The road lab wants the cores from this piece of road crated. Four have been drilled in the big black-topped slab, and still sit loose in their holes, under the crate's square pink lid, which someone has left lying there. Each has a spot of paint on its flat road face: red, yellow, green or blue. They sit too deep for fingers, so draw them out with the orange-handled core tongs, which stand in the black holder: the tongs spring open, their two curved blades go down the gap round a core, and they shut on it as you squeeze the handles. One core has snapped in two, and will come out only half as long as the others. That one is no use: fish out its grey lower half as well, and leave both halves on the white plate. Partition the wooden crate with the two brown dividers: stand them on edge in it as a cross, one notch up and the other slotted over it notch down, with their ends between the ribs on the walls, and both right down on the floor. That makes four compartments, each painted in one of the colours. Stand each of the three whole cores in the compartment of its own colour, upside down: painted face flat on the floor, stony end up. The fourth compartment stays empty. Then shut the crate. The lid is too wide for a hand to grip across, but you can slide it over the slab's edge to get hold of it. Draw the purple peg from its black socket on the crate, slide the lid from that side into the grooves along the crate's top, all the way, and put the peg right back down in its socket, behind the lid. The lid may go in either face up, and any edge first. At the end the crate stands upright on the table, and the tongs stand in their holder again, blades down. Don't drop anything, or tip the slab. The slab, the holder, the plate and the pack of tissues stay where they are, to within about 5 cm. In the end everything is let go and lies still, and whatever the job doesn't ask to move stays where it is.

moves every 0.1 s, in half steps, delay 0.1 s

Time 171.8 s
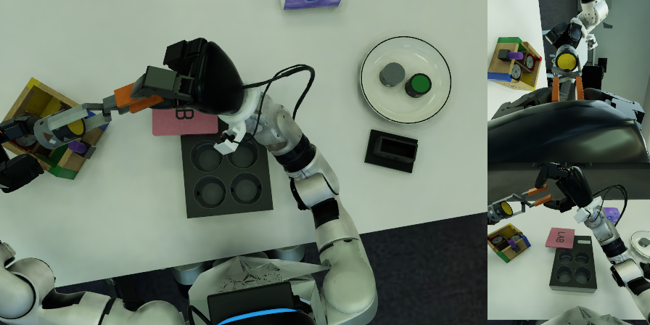C584 R465624282405526484474403499034e529662255 L422638270590468530495560580063e424631219

L521492506494500501500
L513496504
L510494504
L510494504
L513492504498500500500
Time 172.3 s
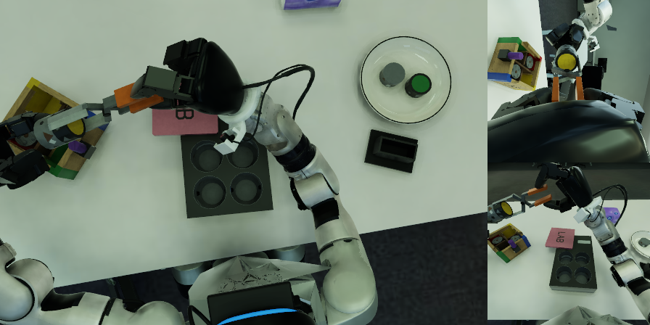C584 R465624282405526484474403499034e529662255 L425637271590468530496562578063e424630219

L512490502
L510492504496500499500
L508496501498500500466
L502500500498498502466
L498502500498498502476
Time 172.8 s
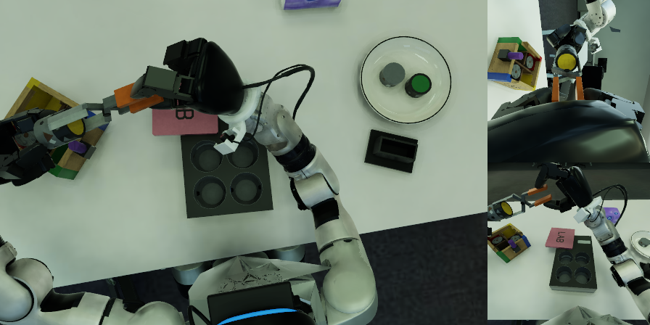C584 R465624282405526484474403499034e529662255 L428635272590468530496563578045e425629219

L498500500500500500489
L498500500500500500489
L498500498500500502489
hold
hold
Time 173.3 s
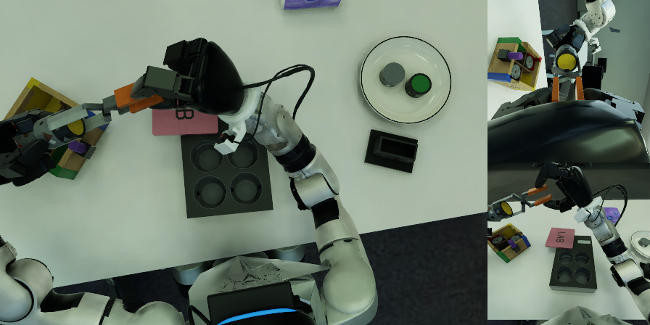C584 R465624282405526484474403499034e529662255 L428635272590468530497563578045e424629219

hold
hold
R500500502500500500514
R500500502500500500511
R500502502500500500507
hold
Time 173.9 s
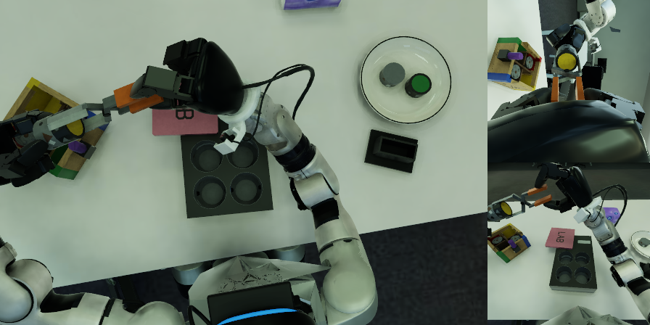C584 R465624283405526484474403499037e529662255 L428635272590469530496563577045e424629219

hold
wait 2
R517494505
R537488510
R555490520500504498500
R563496523502508498500
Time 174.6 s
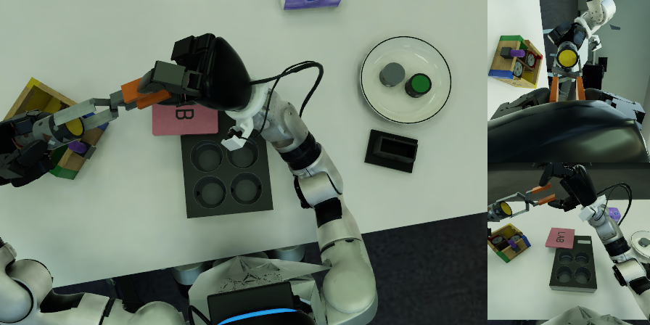C584 R470623285405527486473404499038e532662255 L428635272590469530496563577045e425629219

R566510528505514497500 L495504505498500512490
R568520530505516495500 L490508510498502524490
R560520529505516495500 L488512510497500528490
R560522527507518493500 L486518510495500528490
R562526529507520493500 L486516510495502528490
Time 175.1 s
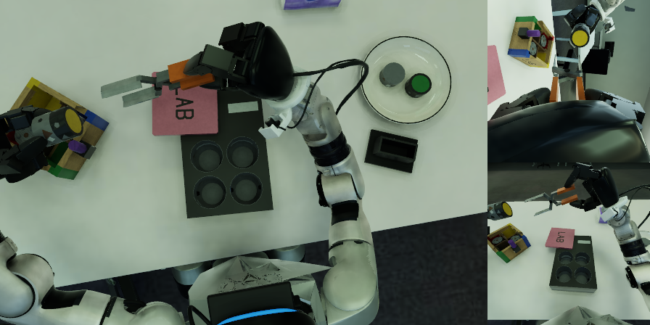C584 R484627292405531498469405499038e541664254 L426636274594482529488562577045e426628221

R567532532508524491500 L484516509497502530490
R547520522507516493500 L489514506496502522490
R551522521507518493500 L491514507496502522490
R559526522508520491500 L490514510498502524490
R572534527508524487500 L488514510497502528490
